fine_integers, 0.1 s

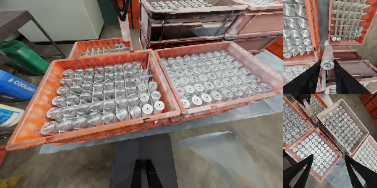R 532 -253 527, 45 33 -83, 81 -55 22, 84. L 605 92 341, 11 2 -99, 98 17 11, 34. Base. Camera 218 25 444, 50 0 -87, 0 -100 0
53171,-25299,52720,-25560,-14609,-8916,8361,60507,9184,34085,19705,23500,1291,3411,0,0,0

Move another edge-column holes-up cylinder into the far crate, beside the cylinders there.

53170,-25310,52708,-25569,-14593,-8892,8448,62227,10324,34150,19821,23271,1493,1829,-14,-6,0
